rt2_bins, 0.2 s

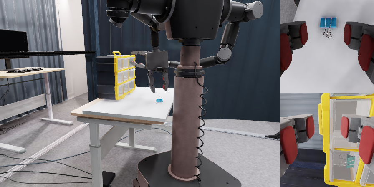R 535 110 295, 64 76 14, 7 13 -99, 53. L 281 15 82, 0 -12 -99, 25 96 -12, 72. Camera -808 679 355, 88 -42 -23, -43 -90 0

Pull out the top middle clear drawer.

0 132 131 128 127 129 130 126 128 128 124 128 129 130 107
